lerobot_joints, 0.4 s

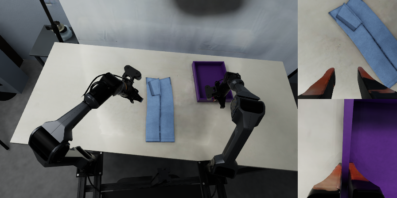R joints -14 125 -82 0 54 -104, 398 -354 21, -1 0 -100, 100 8 -1, 8. L joints -38 82 -70 6 60 -5, 300 113 218, 36 -21 -91, -52 -85 -1, 35. Camera -104 21 952, 46 1 -89, 7 -100 2
{"right_j1.pos": -14.1, "right_j2.pos": 125.4, "right_j3.pos": -82.4, "right_j4.pos": -0.1, "right_j5.pos": 54.2, "right_j6.pos": -104.3, "right_grip.pos": 8, "left_j1.pos": -37.6, "left_j2.pos": 82.1, "left_j3.pos": -70.5, "left_j4.pos": 5.6, "left_j5.pos": 59.9, "left_j6.pos": -5.3, "left_grip.pos": 35}

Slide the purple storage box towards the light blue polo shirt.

{"right_j1.pos": -10.2, "right_j2.pos": 121.3, "right_j3.pos": -76.3, "right_j4.pos": 0.1, "right_j5.pos": 52.7, "right_j6.pos": -99.7, "right_grip.pos": 0, "left_j1.pos": -37.6, "left_j2.pos": 82.1, "left_j3.pos": -70.5, "left_j4.pos": 5.6, "left_j5.pos": 59.9, "left_j6.pos": -5.3, "left_grip.pos": 36}
